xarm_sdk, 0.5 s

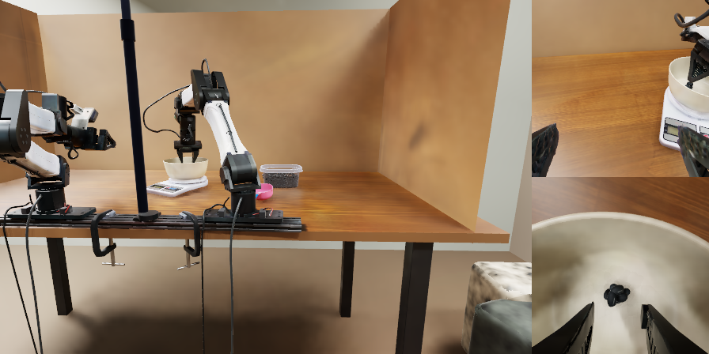R 442 24 85, 20 11 -97, 35 -94 -3, 31. L 255 255 185, 95 -17 -27, -18 -98 0, 95. Camera -767 -351 290, 98 6 -20, 6 -100 0
right.set_servo_cartesian([442.4, 24.0, 84.6, -178.1, -13.2, 19.9])
right.set_gripper_position(274)
left.set_servo_cartesian([255.1, 254.6, 185.1, 179.9, -74.5, -10.3])
left.set_gripper_position(841)

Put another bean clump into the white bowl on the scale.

right.set_servo_cartesian([444.1, -7.0, 165.5, -176.9, -13.5, 18.0])
right.set_gripper_position(218)
left.set_servo_cartesian([255.0, 254.6, 185.0, 180.0, -74.5, -10.3])
left.set_gripper_position(850)
